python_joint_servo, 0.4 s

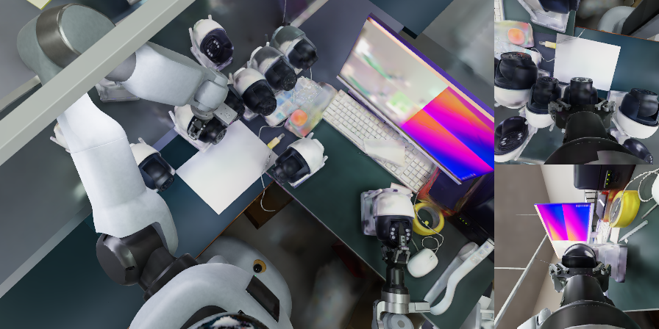R joints -77 51 11 85 111 -25 -33, 483 -188 162, 78 63 6, 5 4 -100, 90. L joints 106 40 -22 -111 -44 24 34, 323 445 152, -3 13 -99, -99 -13 2, 100. Camera 117 67 1182, 19 18 -96, 68 -73 0
right.servo_j([-1.351, 0.890, 0.194, 1.490, 1.942, -0.430, -0.572])
right.gripper.move(0.090)
left.servo_j([1.844, 0.692, -0.381, -1.935, -0.775, 0.424, 0.585])
left.gripper.move(0.100)

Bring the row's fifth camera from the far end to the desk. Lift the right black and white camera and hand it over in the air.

right.servo_j([-1.356, 0.863, 0.183, 1.531, 1.975, -0.414, -0.562])
right.gripper.move(0.049)
left.servo_j([1.728, 0.741, -0.325, -1.969, -0.793, 0.402, 0.630])
left.gripper.move(0.059)
